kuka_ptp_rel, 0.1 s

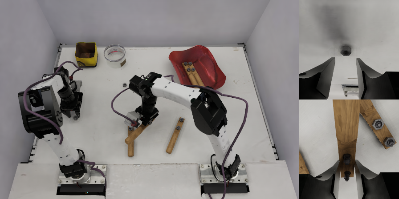R joints 49 124 100 -71 -25 -90, 226 21 77, -39 21 -89, 59 80 -7, 26. L joints 14 106 67 -49 0 18, 280 387 38, 0 1 -100, -1 -100 -1, 42. Camera -164 18 978, 49 0 -87, -1 -100 0

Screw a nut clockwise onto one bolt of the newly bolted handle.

R: PTP_REL {A1 1.14, A2 -1.11, A3 -1.94, A4 1.72, A5 2.36, A6 -1.94}
R: GRIP(0.0)
L: PTP_REL {A1 0.01, A2 -0.05, A3 -0.09, A4 0.00, A5 0.01, A6 0.01}
L: GRIP(42.7)
